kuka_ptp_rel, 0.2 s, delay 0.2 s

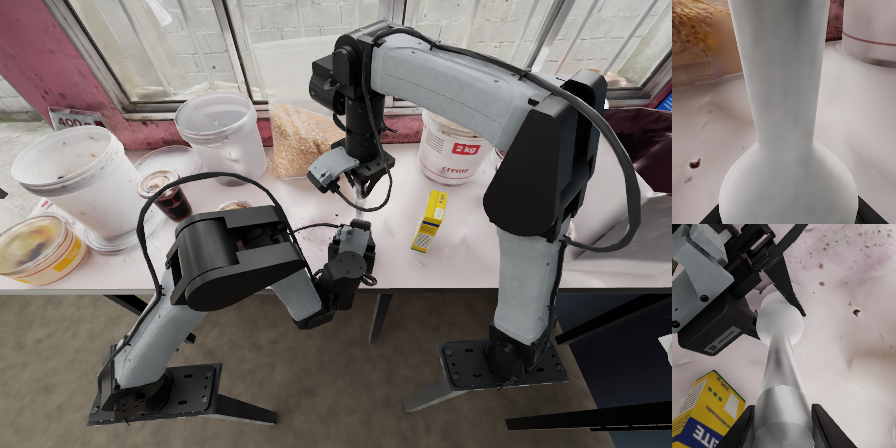R joints 37 114 113 -89 0 -84, 296 -85 189, 1 0 -100, 85 52 0, 27. L joints -68 136 52 72 -47 -9, 297 -87 37, 93 -33 -15, -34 -94 -1, 47. Camera -87 -20 584, 60 -2 -80, -8 -100 -3

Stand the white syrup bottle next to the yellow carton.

R: PTP_REL {A1 -0.03, A2 0.12, A3 0.13, A4 -0.03, A5 0.06, A6 21.65}
R: GRIP(20.8)
L: PTP_REL {A1 0.00, A2 0.02, A3 0.06, A4 -0.04, A5 -0.02, A6 0.00}
L: GRIP(2.5)
